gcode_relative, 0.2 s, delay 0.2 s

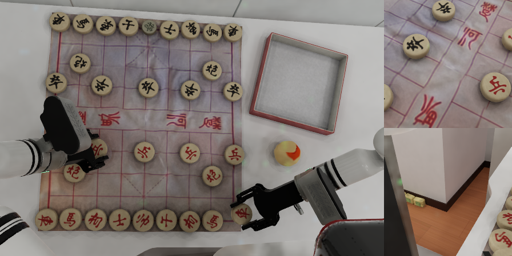R 108 5 51, -37 73 -57, 89 45 0, 45. L 250 318 43, 18 -38 -91, -91 -43 0, 45. Camera 153 209 870, 17 -11 -98, -1 -99 11

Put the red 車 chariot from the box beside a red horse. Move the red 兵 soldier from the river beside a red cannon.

T1 G91 G1 X-5.0 Y0.7 Z-9.3 A0.0 B0.0 C0.0 S39.1
T2 G91 G1 X-0.5 Y-0.4 Z-5.3 A0.0 B0.0 C0.0 S38.4
